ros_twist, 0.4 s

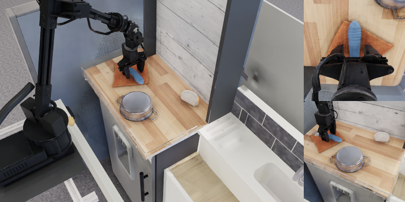R 309 126 23, 1 0 -100, -100 -4 -1, 44. Camera -42 -545 700, 36 58 -73, 84 -54 -1

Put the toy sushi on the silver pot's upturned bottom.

twist: {linear: {x: 0.042, y: -0.092, z: 0.074}, angular: {x: -0.15, y: -0.13, z: 0.43}}
gripper: {position: 0.045}
